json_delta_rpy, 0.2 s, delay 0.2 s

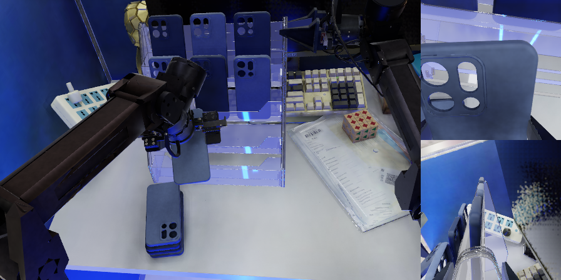R 578 -32 301, 6 100 5, 95 -5 -30, 41. L 391 165 187, 49 2 -87, 11 -99 4, 71. Camera -121 2 766, 65 15 -74, 9 -99 -12

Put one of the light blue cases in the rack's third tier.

{"right": {"grip": 0.29}, "left": {"position": {"x": 10.6, "y": -6.7, "z": 3.8}, "rotation": {"roll": 0.8, "pitch": -7.2, "yaw": -0.9}, "grip": 0.66}}
